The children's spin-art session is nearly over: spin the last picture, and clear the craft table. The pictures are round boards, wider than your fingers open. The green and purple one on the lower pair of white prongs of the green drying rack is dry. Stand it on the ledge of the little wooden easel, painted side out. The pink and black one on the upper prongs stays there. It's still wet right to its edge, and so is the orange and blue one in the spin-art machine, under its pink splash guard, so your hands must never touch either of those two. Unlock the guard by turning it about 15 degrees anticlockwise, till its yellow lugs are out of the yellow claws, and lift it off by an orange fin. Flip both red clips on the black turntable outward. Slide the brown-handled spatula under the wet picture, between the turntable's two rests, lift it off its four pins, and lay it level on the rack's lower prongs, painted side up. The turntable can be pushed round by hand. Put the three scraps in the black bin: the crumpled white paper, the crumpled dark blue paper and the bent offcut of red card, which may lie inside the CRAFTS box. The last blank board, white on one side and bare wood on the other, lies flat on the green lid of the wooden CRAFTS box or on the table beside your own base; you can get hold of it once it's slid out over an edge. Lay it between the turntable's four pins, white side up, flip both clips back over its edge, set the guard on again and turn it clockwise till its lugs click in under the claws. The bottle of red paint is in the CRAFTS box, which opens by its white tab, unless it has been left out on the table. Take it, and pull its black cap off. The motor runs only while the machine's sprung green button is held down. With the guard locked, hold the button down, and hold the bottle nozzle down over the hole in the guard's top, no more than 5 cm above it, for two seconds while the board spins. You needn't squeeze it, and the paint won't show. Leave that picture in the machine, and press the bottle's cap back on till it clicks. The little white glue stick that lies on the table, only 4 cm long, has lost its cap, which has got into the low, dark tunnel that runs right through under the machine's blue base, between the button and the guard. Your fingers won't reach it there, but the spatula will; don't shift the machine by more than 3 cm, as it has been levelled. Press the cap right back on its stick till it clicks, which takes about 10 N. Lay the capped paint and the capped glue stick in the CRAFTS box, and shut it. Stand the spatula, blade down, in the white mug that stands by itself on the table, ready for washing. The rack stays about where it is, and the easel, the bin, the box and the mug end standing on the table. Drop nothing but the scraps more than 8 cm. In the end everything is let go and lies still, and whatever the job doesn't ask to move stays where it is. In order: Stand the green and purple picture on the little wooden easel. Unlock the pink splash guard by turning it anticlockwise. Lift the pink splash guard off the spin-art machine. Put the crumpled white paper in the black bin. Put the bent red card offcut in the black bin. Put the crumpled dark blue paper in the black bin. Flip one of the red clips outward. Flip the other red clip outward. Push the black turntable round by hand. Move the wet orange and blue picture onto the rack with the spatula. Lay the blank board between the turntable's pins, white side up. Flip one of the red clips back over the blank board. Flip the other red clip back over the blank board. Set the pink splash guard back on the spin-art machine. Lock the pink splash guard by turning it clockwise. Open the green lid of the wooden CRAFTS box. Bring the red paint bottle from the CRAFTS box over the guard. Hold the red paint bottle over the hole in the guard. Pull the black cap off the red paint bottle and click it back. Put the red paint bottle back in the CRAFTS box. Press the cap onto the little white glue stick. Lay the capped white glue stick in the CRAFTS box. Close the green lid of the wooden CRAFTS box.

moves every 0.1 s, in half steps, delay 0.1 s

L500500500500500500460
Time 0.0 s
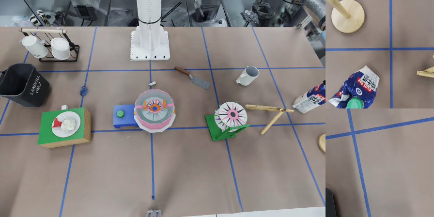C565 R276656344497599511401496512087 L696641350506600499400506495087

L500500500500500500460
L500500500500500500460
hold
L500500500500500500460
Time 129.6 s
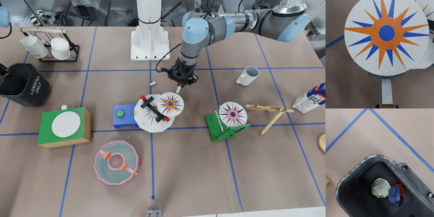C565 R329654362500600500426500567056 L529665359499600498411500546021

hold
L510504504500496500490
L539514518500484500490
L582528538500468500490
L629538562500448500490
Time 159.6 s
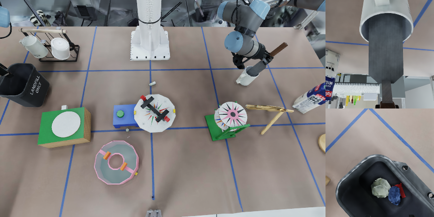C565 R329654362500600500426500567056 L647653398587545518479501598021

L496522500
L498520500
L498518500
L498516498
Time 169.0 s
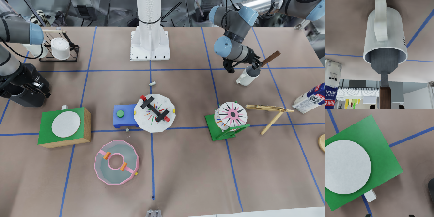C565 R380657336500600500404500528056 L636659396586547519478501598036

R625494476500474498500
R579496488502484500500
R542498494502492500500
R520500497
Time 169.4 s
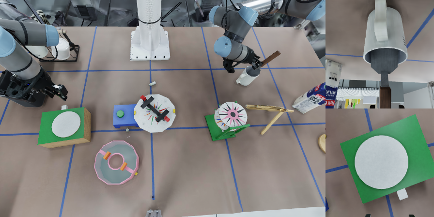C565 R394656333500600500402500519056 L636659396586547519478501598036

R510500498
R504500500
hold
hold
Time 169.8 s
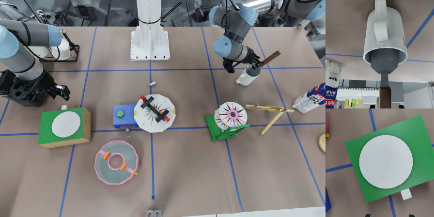C565 R396656333500600500402500518056 L636659396586547519478501598036

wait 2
R496506490498500500504
R495510478
R492516468
R492518460
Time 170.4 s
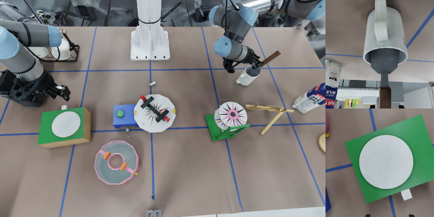C565 R396657332500600501402500517056 L636659396586547519478501598036

R490518455
R490518453
R490518453500502500500
R492516458
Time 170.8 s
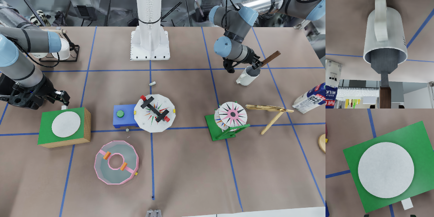C565 R395659328500600500402500517059 L636659396586547519478501598036

R492516458
R490516455
R490518455
R490518453
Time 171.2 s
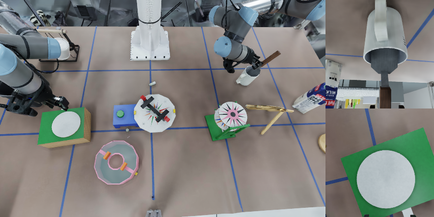C565 R393662322500600500402500518059 L636659396586547519478501598036

R490518453500502500500
R490518453
R490518451
R492516456
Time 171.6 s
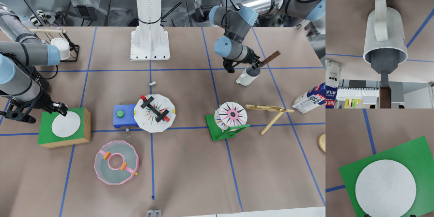C565 R393664318500600501402499519059 L636659396586547519478501598036

R492516456498502500500
R490516455
R490516455
R490518453
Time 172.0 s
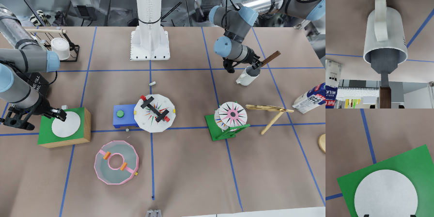C565 R391666312499600500402499519059 L636659396586547519478501598036

R490518453500502498500
R490518453
R490518453
R490516455
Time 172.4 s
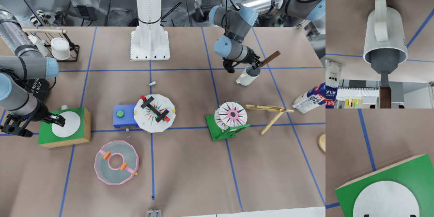C565 R390669307500600501402500520059 L636659396586547519478501598036

R490516457498502500500
R490518457
R490518455
R490520453
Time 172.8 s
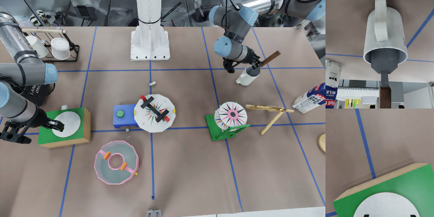C565 R389671303500600501402500521059 L636659396586547519478501598036

R490520453500502500500
R490520453
R490520453
R492516462
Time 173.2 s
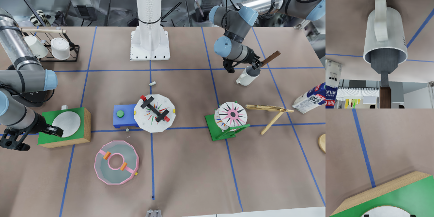C565 R388674297500600501402500521059 L636659396586547519478501598036

R493522472
R495530480
R497534486
R498540492
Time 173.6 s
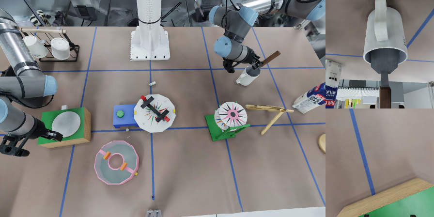C565 R388677294500600501402500521059 L636659396586547519478501598036

R502544496
R502536498
R502526500
R502518502
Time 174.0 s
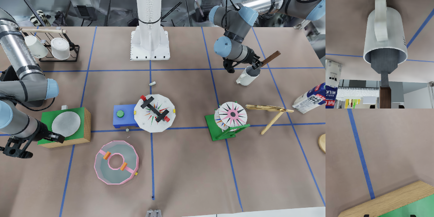C565 R387681293500600501402500521059 L636659396586547519478501598036

R502512504
R502510506
R501506512
R501504516
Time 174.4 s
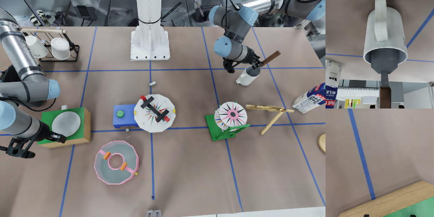C565 R388683294500600501402500521059 L636659396586547519478501598036

R503502520
R505500524
R505500528
R506500532
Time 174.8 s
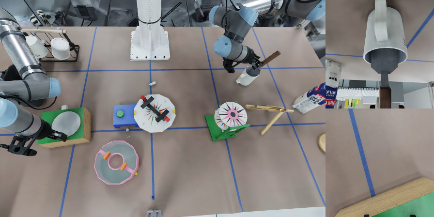C565 R388684296500600501402500521059 L636659396586547519478501598036

R506500534
R506500538
R506502538
R506502540
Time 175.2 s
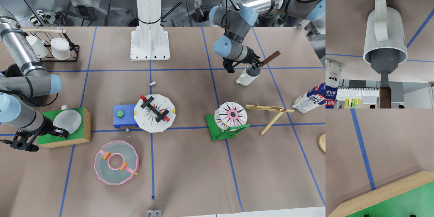C565 R389683300500600500402500521059 L636659396586547519478501598036

R506502540
R506502540
R506502540
R506502540
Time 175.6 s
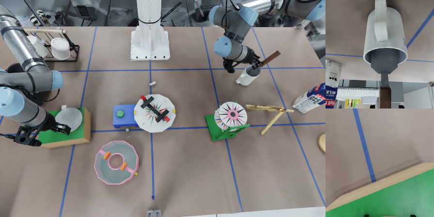C565 R390683304500600500402500521060 L636659396586547519478501598036

R504502532
R503504522
R501492512
R498480504
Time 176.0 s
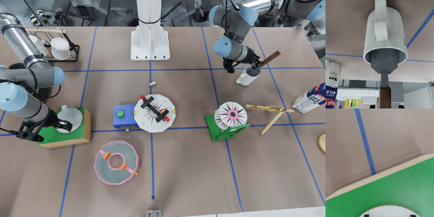C565 R391683308500600500402500521059 L636659396586547519478501598036

R498468500
R498458496
R496456492
R498452494
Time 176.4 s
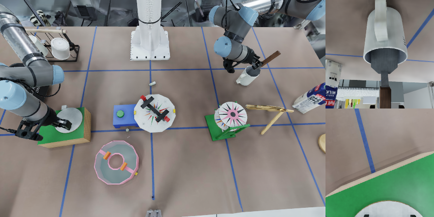C565 R391681308500600501402500521059 L636659396586547519478501598036

R498450494
R500448496
R500446496
R500450498
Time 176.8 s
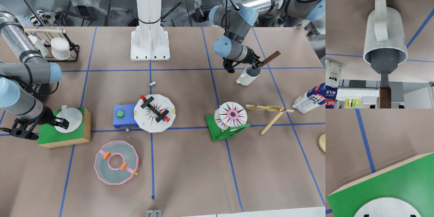C565 R391675308500600501402500521059 L636659396586547519478501598036

R500462498
R500474498
R500484498
R500490498
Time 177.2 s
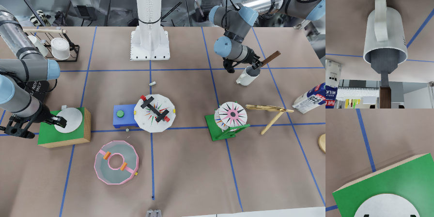C565 R391671308500600501402500521059 L636659396586547519478501598036

R500492498498502500474
R500494498498502500474
R500496498498502500474
hold
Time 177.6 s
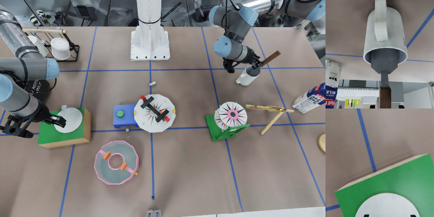C565 R391669308500600500402500522056 L636659396586547519478501598036

R498502500500500500481
hold
hold
hold
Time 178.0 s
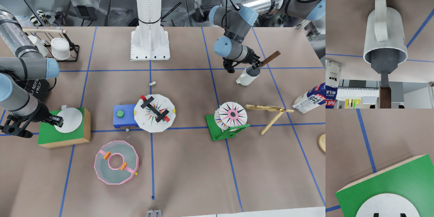C565 R391669307500600500402500522033 L636659396586547519478501598036

R503498514
R514484547
R528464593
R539444642
R542428672
R537422678500498500500
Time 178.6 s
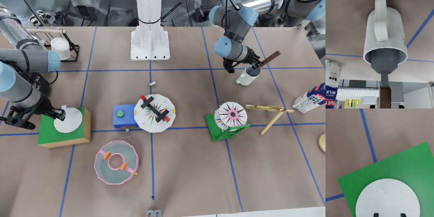C565 R393666316500600500402500522033 L636659396586547519478501598036

R529430654
R519448609
R511468567
R506482536
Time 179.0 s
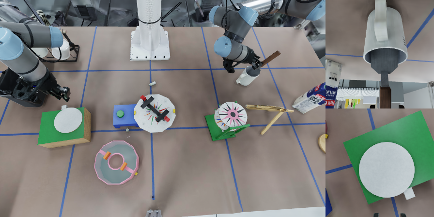C565 R397658335500600500402500521033 L636659396586547519478501598036

R503492518
R504496510
R502498506
hold
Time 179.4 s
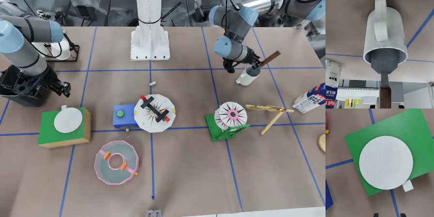C565 R397656338500600500402500521033 L636659396586547519478501598036

hold
hold
hold
hold
R499506488500500500526
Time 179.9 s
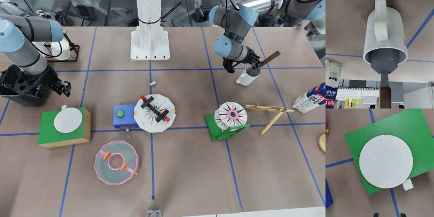C565 R398656338500600500402500521033 L636659396586547519478501598036

R495510476500500500526
R494516466500500500526
R492518458500500500526
R492518456500500500519
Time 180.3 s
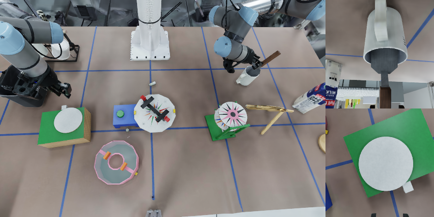C565 R397657336500600500402500521048 L636659396586547519478501598036

R490520453
R490520453
R492516460
R492516460
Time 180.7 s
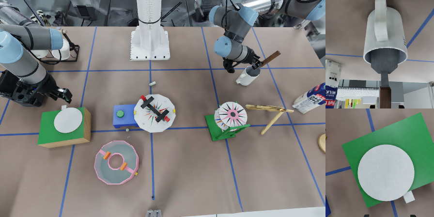C565 R396660331500600500402500521059 L636659396586547519478501598036

R492516460
R492518458
R492520456
R490520453
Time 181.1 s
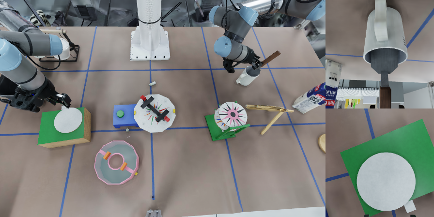C565 R395662326500600500402500521059 L636659396586547519478501598036

R490520453
R490520453
R492516460
R492516458
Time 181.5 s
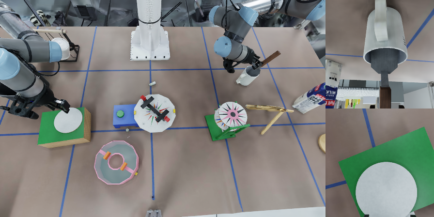C565 R394664321500600500402500521059 L636659396586547519478501598036

R492516458
R492518456
R490518455
R490518453
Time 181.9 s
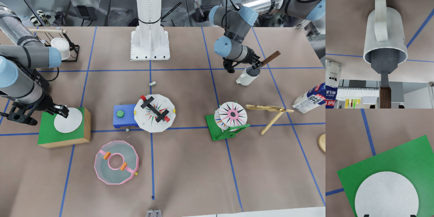C565 R393667317500600500402500521059 L636659396586547519478501598036

R490520453
R490520453
R492516460
R492516460
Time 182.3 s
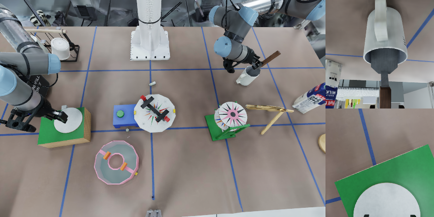C565 R392669312500600500402500521059 L636659396586547519478501598036

R492516458
R490518457
R490520455
R490520453
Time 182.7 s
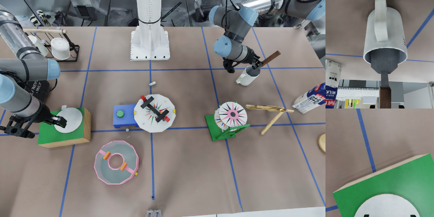C565 R391671307500600500402500521059 L636659396586547519478501598036

R490522453
R490520453
R492518460
R494524468
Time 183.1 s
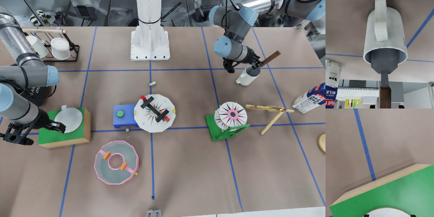C565 R389674301500600500402500521059 L636659396586547519478501598036

R495530476
R497536482
R499540488
R500546494
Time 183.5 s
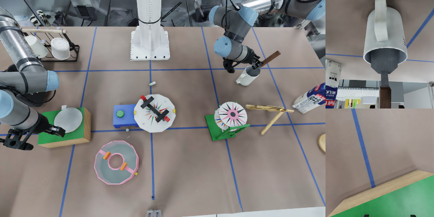C565 R389677299500600500402500521059 L636659396586547519478501598036

R502540496
R502530500
R502522502
R502514504
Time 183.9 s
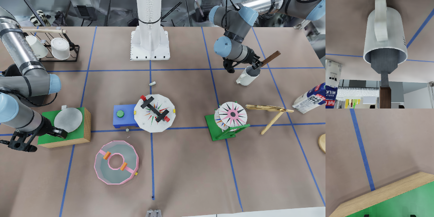C565 R389682298500600500402500521059 L636659396586547519478501598036

R502512504
R502508510
R501506514
R503504520
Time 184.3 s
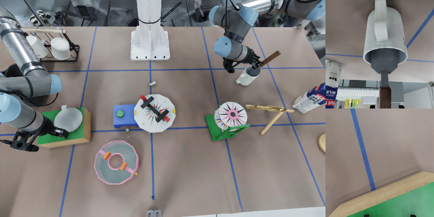C565 R389684299500600500402500521059 L636659396586547519478501598036

R505502522
R507500526
R507500530
R506500532
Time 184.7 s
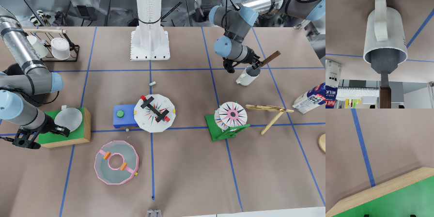C565 R390684301500600500402500521059 L636659396586547519478501598036

R506500536
R508500536
R508502536
R507502528
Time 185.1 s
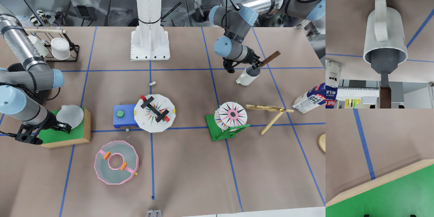C565 R391684306500600500402500521059 L636659396586547519478501598036

R503500520
R502488510
R500476502
R498466496
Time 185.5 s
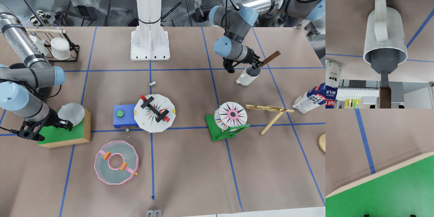C565 R391684308500600500402500521059 L636659396586547519478501598036

R496458494
R496456492
R500454492
R500452494
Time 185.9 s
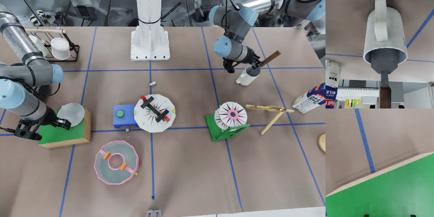C565 R391680308500600500402500521059 L636659396586547519478501598036

R500450496
R500448496
R500452498
R502462498
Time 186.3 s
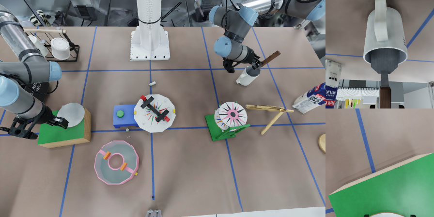C565 R391674308500600500402500521059 L636659396586547519478501598036

R502474498
R502484498
R500490498
R500492496500502500474
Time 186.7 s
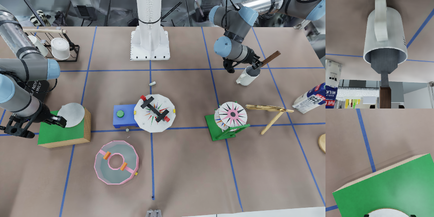C565 R391671308500600500402500521059 L636659396586547519478501598036

R500492496500502500474
R500494498500502500474
hold
R500498500500500500481
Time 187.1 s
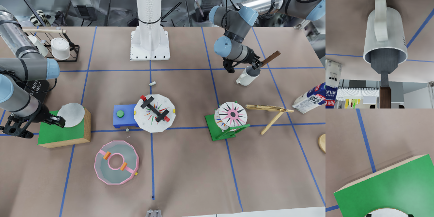C565 R391670307500600500402500522045 L636659396586547519478501598036

hold
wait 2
R498506498500498502500
R490516496499496512500
R476528493501492526500
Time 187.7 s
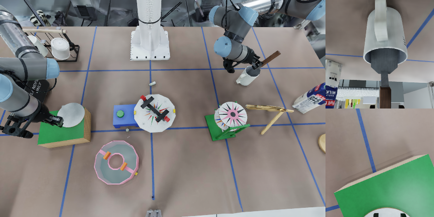C565 R391669307499600500402499521034 L636659396586547519478501598036

R460542494502488544500
R444548495505480562500
R430544501508472578500
R422530506514464593500
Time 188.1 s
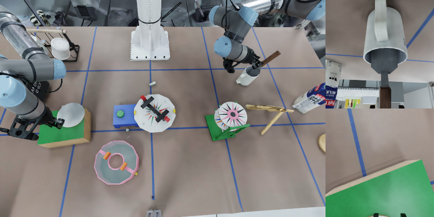C565 R387673306484599500403484517034 L636659396586547519478501598036

R419506514521454603500
R425476518529448612500
R439446521534442616500
R459418520541438614500
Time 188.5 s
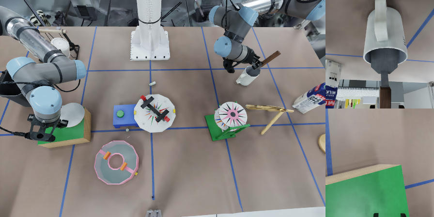C565 R377675307446584501416446499034 L636659396586547519478501598036

R481398515545438610500
R504388508547442602500
R522388503546448592500
R530402499540456576500
